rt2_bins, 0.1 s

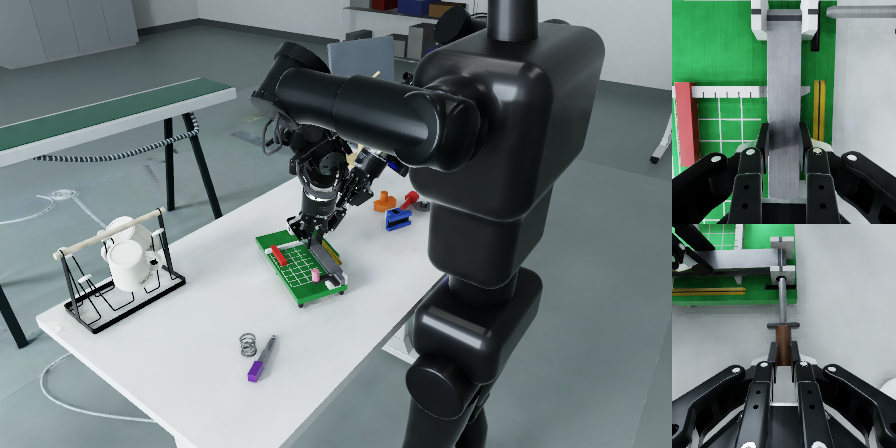R 401 -124 64, 29 53 -80, 88 -48 0, 16. L 371 25 56, 25 -13 -96, -46 -89 0, 27. Camera -257 801 704, 50 -69 -52, -81 -59 0

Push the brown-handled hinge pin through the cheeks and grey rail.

0 128 129 126 129 127 129 255 128 128 128 128 128 128 177
